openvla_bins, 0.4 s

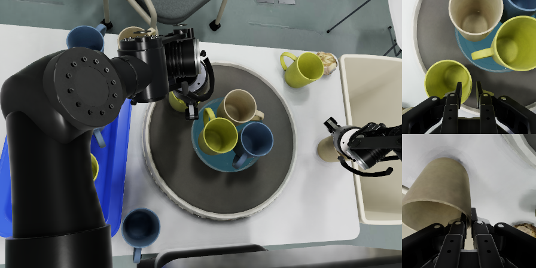R 386 2 920, 16 -11 98, -67 -74 2, 8. L -21 -83 768, 2 15 99, 6 99 -16, 25. Camera 874, 24 -21 -95

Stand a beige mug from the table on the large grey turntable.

135 122 99 129 127 124 0 128 128 128 128 128 128 76
